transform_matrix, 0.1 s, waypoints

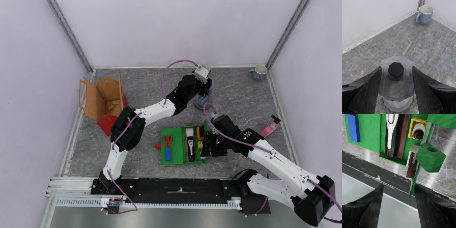R 125 -129 131, 22 45 -87, 14 -89 -42, 50. L 470 -143 202, 75 -64 -13, -65 -76 -1, 48. Camera -153 -5 970, 50 4 -87, 2 -100 -4
right matrix: 0.965 0.144 0.218 0.125 0.032 -0.894 0.447 -0.129 0.260 -0.425 -0.867 0.131; gripper: 0.050
left matrix: 0.093 -0.651 0.753 0.470 -0.094 -0.759 -0.644 -0.143 0.991 -0.010 -0.132 0.202; gripper: 0.048

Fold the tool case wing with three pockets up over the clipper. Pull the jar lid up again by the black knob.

right matrix: 0.943 0.046 0.331 0.147 -0.028 -0.976 0.216 -0.092 0.333 -0.213 -0.919 0.135
left matrix: 0.094 -0.653 0.752 0.470 -0.091 -0.757 -0.647 -0.142 0.991 -0.007 -0.130 0.201; gripper: 0.047
